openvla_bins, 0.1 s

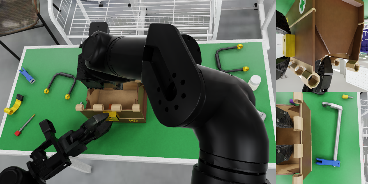R -90 -18 835, 8 20 98, 100 3 -9, 36. L -89 82 832, 81 -58 11, -16 -40 -90, 46. Camera 915, -16 -41 -90

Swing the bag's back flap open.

128 126 129 131 128 127 98 128 128 128 128 128 128 0
